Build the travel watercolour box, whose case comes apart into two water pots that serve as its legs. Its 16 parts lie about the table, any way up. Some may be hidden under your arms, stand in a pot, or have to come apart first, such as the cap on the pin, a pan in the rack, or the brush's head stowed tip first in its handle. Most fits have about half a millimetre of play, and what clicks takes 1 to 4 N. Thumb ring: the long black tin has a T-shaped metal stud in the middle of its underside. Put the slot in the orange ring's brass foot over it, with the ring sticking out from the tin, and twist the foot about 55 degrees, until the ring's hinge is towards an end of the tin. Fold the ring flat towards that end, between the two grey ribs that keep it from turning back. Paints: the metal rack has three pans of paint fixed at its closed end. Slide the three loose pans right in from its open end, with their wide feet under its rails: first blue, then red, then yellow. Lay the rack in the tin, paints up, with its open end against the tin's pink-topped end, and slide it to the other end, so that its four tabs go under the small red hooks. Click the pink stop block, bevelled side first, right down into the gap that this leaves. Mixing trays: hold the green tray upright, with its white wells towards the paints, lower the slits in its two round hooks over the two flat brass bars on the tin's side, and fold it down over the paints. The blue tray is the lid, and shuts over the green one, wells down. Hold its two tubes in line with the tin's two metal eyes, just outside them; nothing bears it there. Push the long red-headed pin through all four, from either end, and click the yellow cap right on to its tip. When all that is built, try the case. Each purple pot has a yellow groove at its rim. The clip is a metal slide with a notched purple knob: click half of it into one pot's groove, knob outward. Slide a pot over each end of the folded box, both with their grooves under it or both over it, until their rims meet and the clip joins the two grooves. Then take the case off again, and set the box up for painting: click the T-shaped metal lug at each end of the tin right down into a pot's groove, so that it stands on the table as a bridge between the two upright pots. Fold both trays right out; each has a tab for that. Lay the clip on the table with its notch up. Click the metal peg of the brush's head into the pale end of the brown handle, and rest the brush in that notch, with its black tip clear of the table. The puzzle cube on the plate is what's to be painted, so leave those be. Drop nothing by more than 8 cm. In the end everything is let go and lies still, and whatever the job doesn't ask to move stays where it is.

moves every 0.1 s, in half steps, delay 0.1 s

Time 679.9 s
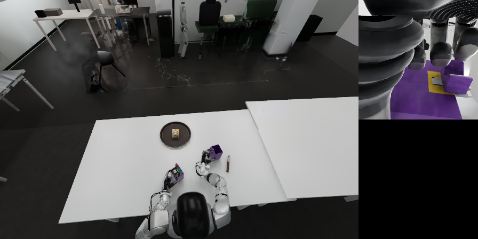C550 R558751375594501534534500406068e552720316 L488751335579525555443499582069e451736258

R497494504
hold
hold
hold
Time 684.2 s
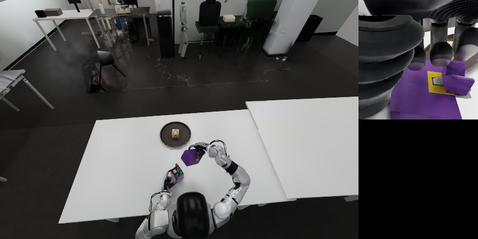C550 R519704351455583466551493414068e576691311 L488751335579525555443499582069e451736258

R463474476481496547490
R463476474483494546490
R463476471483494546490
R464476473483494546490
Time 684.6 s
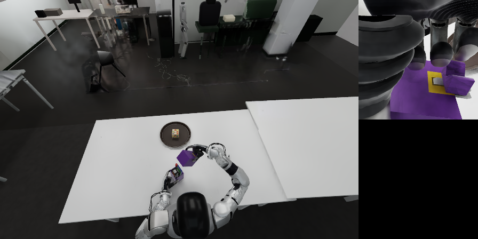C550 R514702348437564457552495415068e576696311 L488751335579525555443499582069e451736258

R467476474481496547490
R467478474481496547490
R467478474481496547490e490556498
R467480474483496546490e487560497
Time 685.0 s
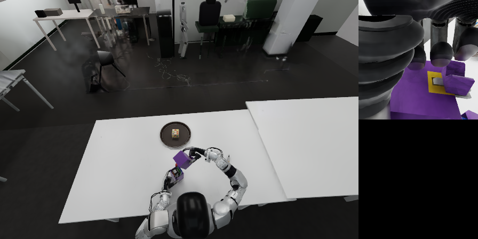C550 R508702344424540450554497416068e576703311 L488751335579525555443499582069e451736258

R472482476485498546490
R482480478492496533490
R482484478494492528490
R489486487495498525490
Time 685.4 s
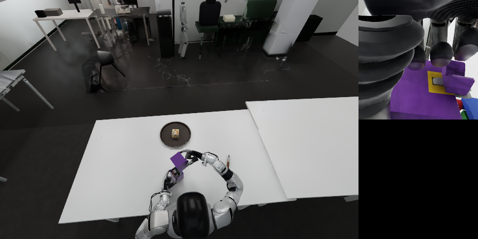C550 R503702342418519447554500416068e574712310 L488751335579525556443499582069e451736258

R486492485491496527490
R491488487495498522490
R494490487496498520490
R495494489497498517490
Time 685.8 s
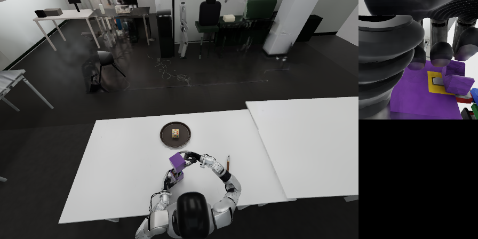C550 R501703340416508446554501416068e572716309 L488751335579525556443499582069e451736258

R495496489497498517490
R496494493499498512490
R500492496500500509490
R502492495501498506490
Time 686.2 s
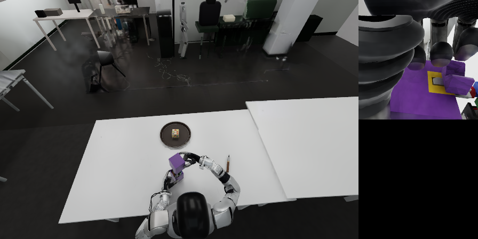C550 R500704340416502446555502416068e572719308 L488751335579525556443499582069e451736258

R502490495501498506490
R502492495
R502492495
R502492495
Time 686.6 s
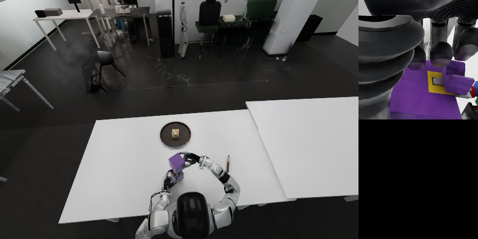C550 R500704339416502445555502416068e572719308 L488751335579525556443499582069e451736258

R500492496
R501494497
hold
hold
